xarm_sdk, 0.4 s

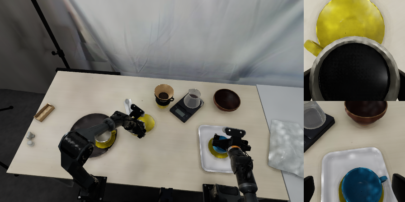R 238 -330 191, 73 -8 -68, -11 -99 0, 99. L 305 121 78, 31 -22 -92, -57 -82 1, 92. Camera -137 15 1023, 56 3 -83, 8 -100 2
right.set_servo_cartesian([237.7, -330.2, 191.2, -179.9, -47.4, -6.5])
right.set_gripper_position(842)
left.set_servo_cartesian([305.5, 120.9, 78.2, 179.6, -22.4, -34.7])
left.set_gripper_position(785)

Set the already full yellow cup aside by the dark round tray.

right.set_servo_cartesian([237.6, -330.3, 190.9, -180.0, -47.4, -6.4])
right.set_gripper_position(850)
left.set_servo_cartesian([228.1, 160.7, 75.6, 179.9, -24.1, -34.9])
left.set_gripper_position(693)
